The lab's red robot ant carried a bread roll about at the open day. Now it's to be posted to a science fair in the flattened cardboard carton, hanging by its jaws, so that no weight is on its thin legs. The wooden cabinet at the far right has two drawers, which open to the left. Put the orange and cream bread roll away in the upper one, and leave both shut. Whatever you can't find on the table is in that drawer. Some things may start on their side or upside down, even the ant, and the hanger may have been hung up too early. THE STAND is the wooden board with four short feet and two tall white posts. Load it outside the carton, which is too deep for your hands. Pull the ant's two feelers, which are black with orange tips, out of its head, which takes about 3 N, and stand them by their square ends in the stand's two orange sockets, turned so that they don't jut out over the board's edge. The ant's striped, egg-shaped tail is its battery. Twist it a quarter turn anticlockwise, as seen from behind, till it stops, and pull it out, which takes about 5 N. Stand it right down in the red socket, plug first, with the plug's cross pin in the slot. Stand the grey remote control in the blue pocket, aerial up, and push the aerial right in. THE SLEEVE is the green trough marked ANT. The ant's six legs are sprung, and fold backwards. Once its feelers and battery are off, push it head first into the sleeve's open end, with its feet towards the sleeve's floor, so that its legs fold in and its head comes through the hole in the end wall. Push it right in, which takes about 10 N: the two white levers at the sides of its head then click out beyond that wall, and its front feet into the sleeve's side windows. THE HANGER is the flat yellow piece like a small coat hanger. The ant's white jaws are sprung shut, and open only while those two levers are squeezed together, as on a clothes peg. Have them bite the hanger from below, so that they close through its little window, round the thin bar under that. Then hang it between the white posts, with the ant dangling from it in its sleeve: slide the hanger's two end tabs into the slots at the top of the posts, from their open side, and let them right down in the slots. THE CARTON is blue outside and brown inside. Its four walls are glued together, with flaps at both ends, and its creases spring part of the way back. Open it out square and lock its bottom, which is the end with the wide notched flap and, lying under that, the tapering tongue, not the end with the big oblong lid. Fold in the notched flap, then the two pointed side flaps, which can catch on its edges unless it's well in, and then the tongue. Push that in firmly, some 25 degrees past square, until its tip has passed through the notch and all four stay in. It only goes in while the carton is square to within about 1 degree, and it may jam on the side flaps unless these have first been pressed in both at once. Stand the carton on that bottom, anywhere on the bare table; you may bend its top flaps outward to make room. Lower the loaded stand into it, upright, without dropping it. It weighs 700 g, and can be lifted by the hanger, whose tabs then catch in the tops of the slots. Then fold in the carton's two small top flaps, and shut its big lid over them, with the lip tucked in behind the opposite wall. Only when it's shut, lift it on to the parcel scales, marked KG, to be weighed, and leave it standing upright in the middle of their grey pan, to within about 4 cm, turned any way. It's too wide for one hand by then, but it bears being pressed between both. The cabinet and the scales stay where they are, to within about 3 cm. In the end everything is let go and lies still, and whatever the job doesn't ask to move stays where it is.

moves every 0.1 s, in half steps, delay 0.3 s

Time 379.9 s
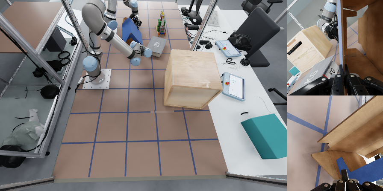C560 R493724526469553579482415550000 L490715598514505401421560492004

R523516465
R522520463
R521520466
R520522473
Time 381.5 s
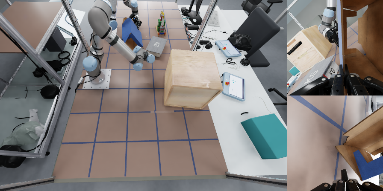C560 R500731516470553579482415550000 L490715598514505401421560492004

R505512497
R505510497
R504510498
R503510496
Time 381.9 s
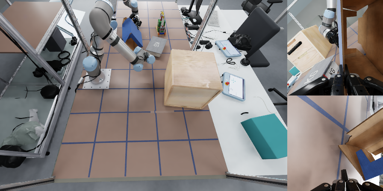C560 R500733516470553579482415550000 L490715598514505401421560492004

R503510496
R503510496
R504508498
R504508498
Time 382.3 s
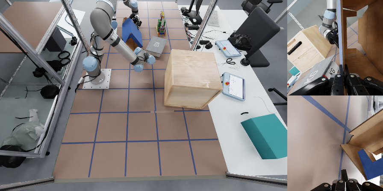C560 R501734516470553579482415550000 L490715598514505401421560492004

R504508498
R504508498
R504508498
R504508498
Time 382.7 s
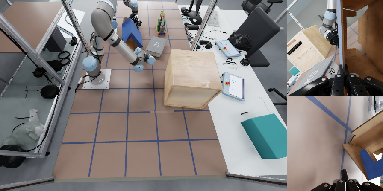C560 R501735516470553579482415550000 L489715598514505401421560492004

R504506498
R502504499
hold
hold
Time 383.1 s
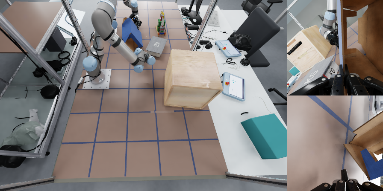C560 R501736516470553579482415550000 L489715598514505401421560492004

hold
R497508508
R493512519
R489518527
R486522535
R483524539
R483526539
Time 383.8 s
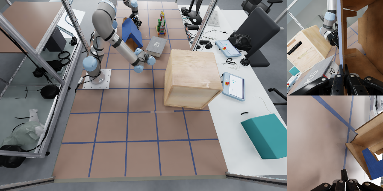C560 R501737516470553579482415550000 L489715598514505401421560492004

R481526540
R484522536
R479520536
R475516536
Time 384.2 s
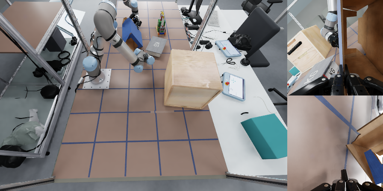C560 R500740520470553579482415550000 L489715598514505401421560492004

R474514534
R470508534
R466502531
R466490522
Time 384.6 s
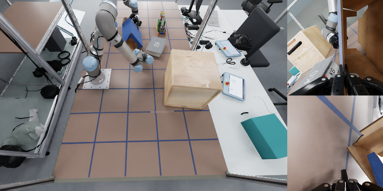C560 R498742525470553579482415550000 L489715598514505401421560492004

R464480513
R472478506
R472472502
R471470500
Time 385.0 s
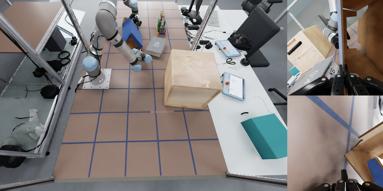C560 R494743528470553579482415550000 L489715598514505401421560492004

R474474501
R472470502
R470470503
R475474503
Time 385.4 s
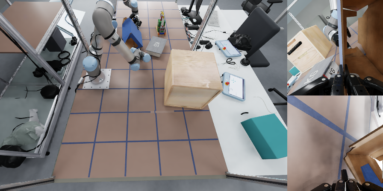C560 R491740528470553579482415550000 L489715598514505401421560492004

R473472508
R470470512
R475474512
R474474515
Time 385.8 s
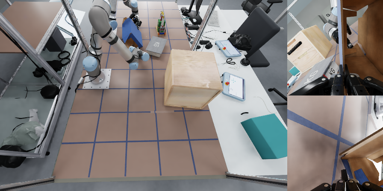C560 R488737528470553579482415550000 L489715598514505401421560492004

R474474519
R477478517
R477478522
R477476526
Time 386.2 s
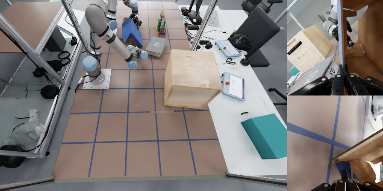C560 R485734530470553579482415550000 L489715598514505401421560492004

R481480525
R481480531
R483482534
R487486528
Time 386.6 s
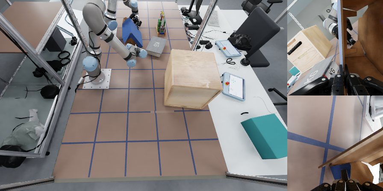C560 R482731532470553579482415550000 L489715598514505401421560492004

R489488527
R489488527
R489490527
R489490529
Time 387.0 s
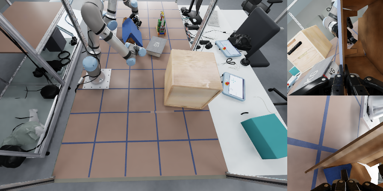C560 R481729535470553579482415550000 L489715598514505401421560492004

R493492523
R494494516
R500490500
R505484487
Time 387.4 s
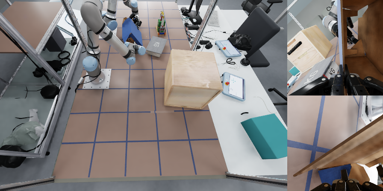C560 R480728539470553579482415550000 L489715598514505401421560492004

R509478476
R512474468
R513474463
R513472463
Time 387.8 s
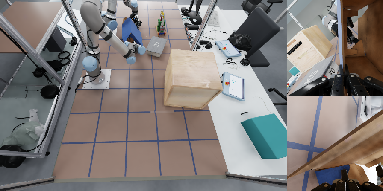C560 R479727539470553579482415550000 L489715598514505401421560492004

R514472460
R512476468
R512476468
R512474465
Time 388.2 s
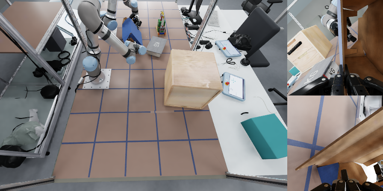C560 R481725535470553579482415550000 L489715598514505401421560492004

R512474465
R513472463
R513472463
R514472460
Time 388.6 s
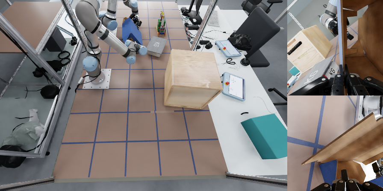C560 R483722531470553579482415550000 L489715598514505401421560492004

R514472460
R512476465
R505472469
R500468471
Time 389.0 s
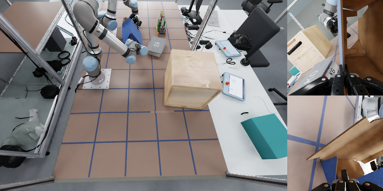C560 R484719526470553579482415550000 L489715598514505401421560492004

R494464472
R492462473
R489460472
R489460472
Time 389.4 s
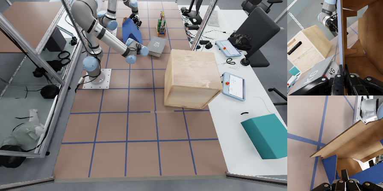C560 R485716522470553579482415550000 L489715598514505401421560492004

R490462474
R484462479
R479462483
R474462488
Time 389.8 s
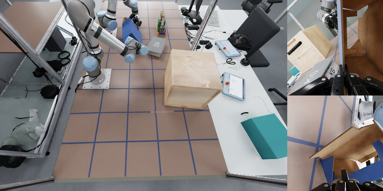C560 R484711519470553579482415550000 L489715598514505401421560492004

R471462489
R467462491
R465462492
R465462492
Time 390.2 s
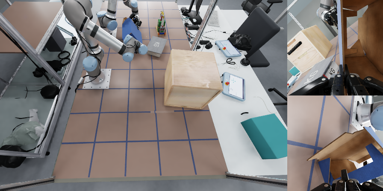C560 R482707517470553579482415550000 L489715598514505401421560492004

R470468492
R470468492
R470468492
R468466493
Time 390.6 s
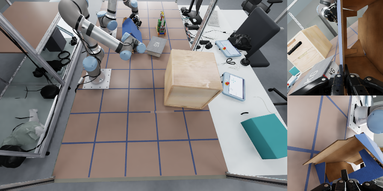C560 R479702516470553579482415550000 L489715598514505401421560492004

R468464493
R465462492
R465462492
R465462492
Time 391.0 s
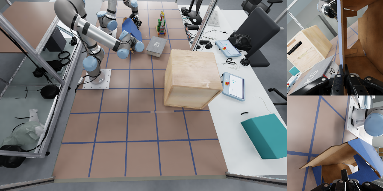C560 R475698515470553579482415550000 L489715598514505401421560492004

R471468494
R471468494
R471468494
R470466492
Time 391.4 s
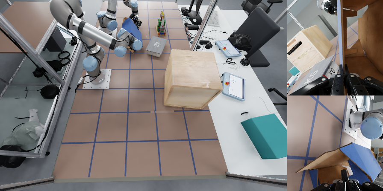C560 R471694514470553579482415550000 L489715598514505401421560492004

R467464491
R467464491
R467462491
R467462491
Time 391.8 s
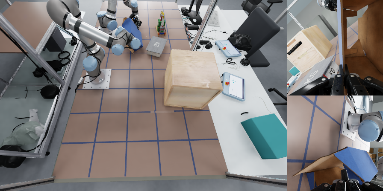C560 R468690513470553579482415550000 L489715598514505401421560492004

R472466493
R480476496
R488484497
R493492499
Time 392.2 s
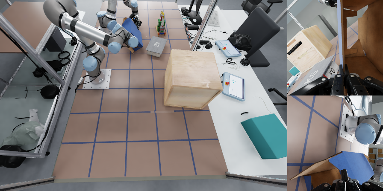C560 R464686512470553579482415550000 L489715598514505401421560492004

R496496500
R497498499
R498498501
hold
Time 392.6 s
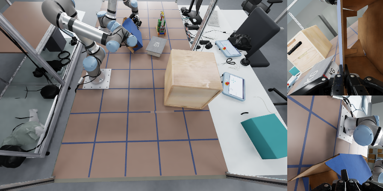C560 R462684511470553579482415550000 L489715598514505401421560492004

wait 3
R495506509
R491514519
R489520527
R485524534
R484526536
R484528536
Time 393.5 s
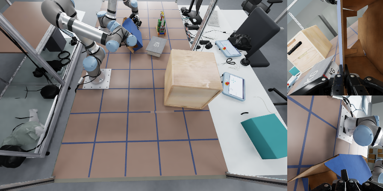C560 R462684512470553579482415550000 L489715598514505401421560492004

R482528537
R485526534
R489528534
R494530534
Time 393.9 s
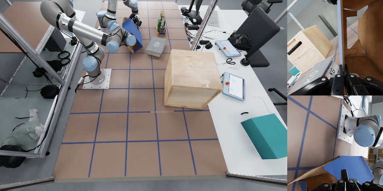C560 R460687516470553579482415550000 L489715598514505401421560492004

R497532537
R498528529
R506530526
R511532524
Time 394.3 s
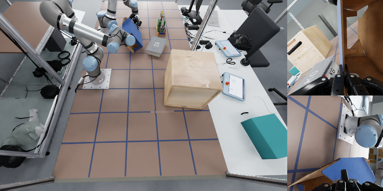C560 R459690520470553579482415550000 L489715598514505401421560492004

R510526517
R515530513
R517534508
R515530504
